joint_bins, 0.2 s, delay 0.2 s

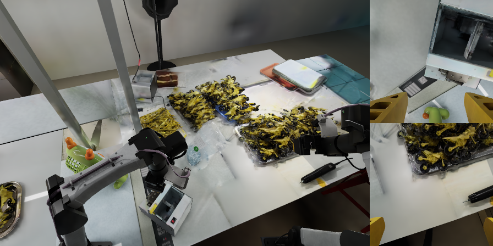R joints -13 76 97 -83 -6 -11, 273 -441 308, 48 1 -88, 0 -100 -1, 94. L joints -56 108 114 -91 1 54, 198 99 212, 3 -8 -100, -94 34 -6, 53. Camera -78 44 852, 65 -4 -76, -2 -100 3

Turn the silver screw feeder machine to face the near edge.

128 128 128 128 128 128 255 124 137 137 126 127 132 123
